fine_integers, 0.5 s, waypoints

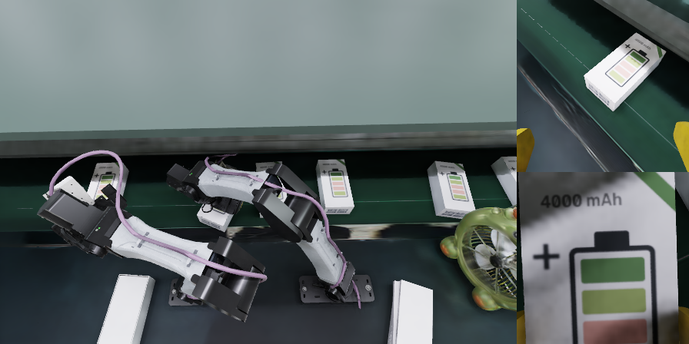R 272 145 61, 39 -16 -91, -41 -91 -1, 90. L 162 449 225, 55 59 -59, 74 -67 2, 94. Camera -138 28 849, 54 0 -84, -2 -100 -1
27192,14476,6130,29240,-6391,6540,9010,16166,44924,22545,-23040,-10357,-11781,9405

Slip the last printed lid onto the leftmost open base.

27224,14310,5715,29231,-6352,6595,5410,16165,44918,22534,-23037,-10360,-11784,9440
